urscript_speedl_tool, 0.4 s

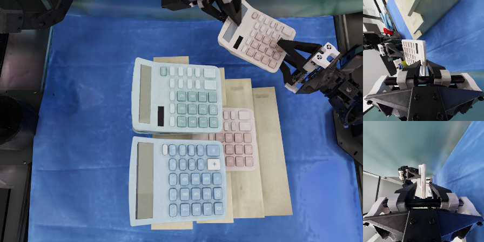R 207 532 294, -71 -2 70, -2 100 0, 38. L 97 512 362, 50 75 -43, -66 65 37, 16. Camera 680, -3 97 24, 100 4 0

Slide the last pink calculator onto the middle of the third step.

speedl(in_tool([0.003, 0.001, 0.015, 0.00, 0.00, 0.02]), a=5) # right
rq_move(115) # right
speedl(in_tool([0.000, 0.000, 0.000, 0.00, 0.00, 0.00]), a=5) # left
rq_move(255) # left
